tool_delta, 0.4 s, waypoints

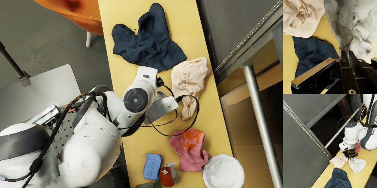R 33 1140 238, 15 94 30, -82 29 -49, 9. Camera 1316, 0 98 18, 100 0 0

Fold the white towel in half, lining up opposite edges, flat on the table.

R514561501502499495491
